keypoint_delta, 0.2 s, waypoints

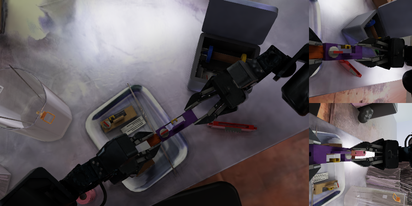R 94 858 145, -76 41 -50, -54 2 84, 30. L -11 852 77, 69 59 43, 54 -1 -84, 22. Camera 1006, 0 98 19, 100 0 0

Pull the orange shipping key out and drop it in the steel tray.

R499500500484501526516499475 L491499496486502516510502480
